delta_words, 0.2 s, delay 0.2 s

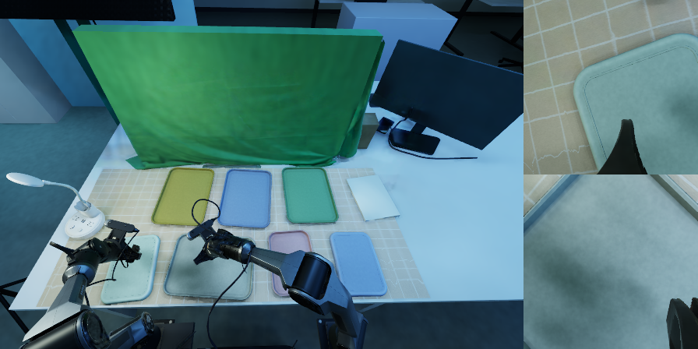R -165 798 291, -30 92 25, 75 7 66, 7. L -450 772 284, -11 91 40, 96 20 -19, 60. Camera 870, 2 78 63, 100 -2 0

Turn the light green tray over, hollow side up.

R left 66 up 6 away 4 tipaway 4 ccw 15 tipleft 5 close 7 L left 23 down 12 near 1 tipnear 4 ccw 5 tipright 7 close 1
